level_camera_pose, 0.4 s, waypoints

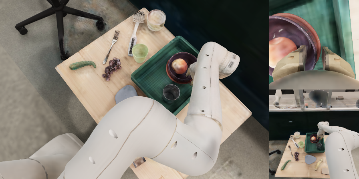R 252 869 333, -7 99 15, 44 17 -88, 31. Camera 934, -1 95 31, 100 1 0
R563717333493599515544517412031

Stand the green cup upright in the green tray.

R563708333492599515544516412032
